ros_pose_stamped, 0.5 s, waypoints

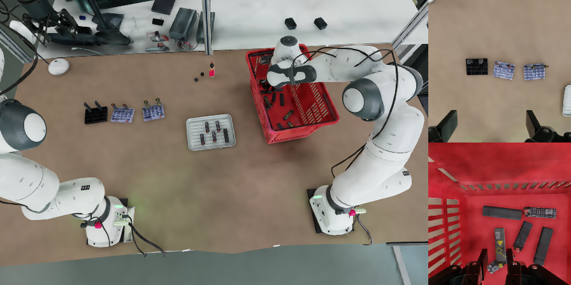R 598 -314 105, 5 0 -100, 15 -99 0, 29. L 556 552 531, -1 -1 -100, 10 -99 1, 88. Camera -175 15 1166, 41 -1 -91, -5 -100 -1
right_pose: {position: {x: 0.5979, y: -0.3141, z: 0.1050}, orientation: {x: -0.997, y: -0.075, z: -0.027, w: 0.000}}
right_gripper: {position: 0.0293}
left_pose: {position: {x: 0.5562, y: 0.5516, z: 0.5306}, orientation: {x: 0.999, y: 0.052, z: -0.005, w: 0.006}}
left_gripper: {position: 0.0876}

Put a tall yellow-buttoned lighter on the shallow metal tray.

right_pose: {position: {x: 0.6002, y: -0.3141, z: 0.0196}, orientation: {x: -0.996, y: -0.088, z: -0.025, w: 0.004}}
right_gripper: {position: 0.0299}
